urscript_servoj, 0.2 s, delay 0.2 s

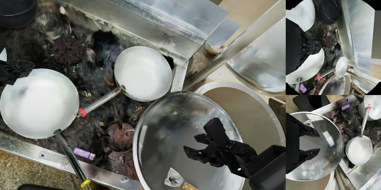R joints -24 -96 32 -132 -65 53 16, 372 -329 143, 29 23 -93, 79 -61 9, 53. L joints -37 92 -52 -129 83 25 7, 453 263 192, 65 -40 -65, -53 -85 0, 0. Camera 150 48 896, 41 -19 -89, 19 -94 29
servoj([-0.4132, -1.6672, 0.5670, -2.3065, -1.1290, 0.9192, 0.2854]) # right
rq_move(130) # right
servoj([-0.6502, 1.6021, -0.9044, -2.2543, 1.4569, 0.4370, 0.1273]) # left
rq_move(255) # left

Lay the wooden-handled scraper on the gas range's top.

servoj([-0.3655, -2.0649, 0.8309, -2.4627, -0.8680, 0.5296, 0.4095]) # right
rq_move(128) # right
